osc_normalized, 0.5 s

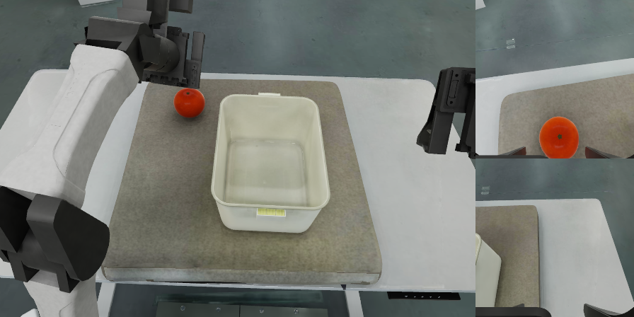R 336 -258 270, 73 -3 -68, -1 -100 2, 73. L 532 182 173, 74 -7 -67, -10 -99 -1, 73. Camera 52 22 611, 56 4 -83, 8 -100 1

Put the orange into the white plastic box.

[0.000, 0.000, 0.000, 0.000, 0.000, 0.000, -0.98, 0.106, -0.015, -0.196, -0.137, -0.012, 0.153, -0.97]
